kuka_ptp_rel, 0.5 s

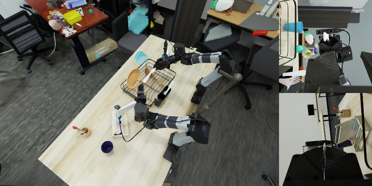R joints 0 72 43 15 -54 78, 363 -103 263, 58 80 -13, -8 -11 -99, 2. L joints 10 71 39 32 71 -91, 337 122 292, 48 -87 -1, 1 0 100, 47. Camera 63 583 1060, 29 -46 -84, -85 -53 0

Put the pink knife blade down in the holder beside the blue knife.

R: PTP_REL {A1 6.93, A2 0.95, A3 0.36, A4 1.23, A5 6.80, A6 0.52}
R: GRIP(0.0)
L: PTP_REL {A1 0.00, A2 0.00, A3 0.00, A4 0.00, A5 0.05, A6 0.00}
L: GRIP(47.9)
